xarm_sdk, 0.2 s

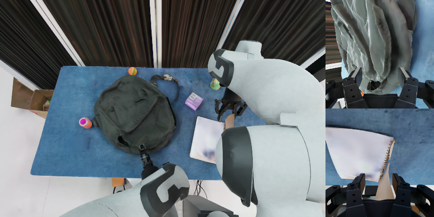R 450 -284 104, -63 5 -77, -5 -100 -3, 44. L 287 70 86, 74 32 -59, -53 -26 -80, 58. Camera 194 -4 848, 37 1 -93, 5 -100 1
right.set_servo_cartesian([450.2, -283.6, 103.8, -177.6, 39.3, -1.1])
right.set_gripper_position(441)
left.set_servo_cartesian([286.7, 70.1, 86.3, -126.4, -1.2, -65.9])
left.set_gripper_position(577)

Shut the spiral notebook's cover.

right.set_servo_cartesian([453.0, -282.2, 106.0, -180.3, 38.2, -4.2])
right.set_gripper_position(440)
left.set_servo_cartesian([284.6, 75.0, 74.0, -126.3, -0.1, -65.5])
left.set_gripper_position(580)
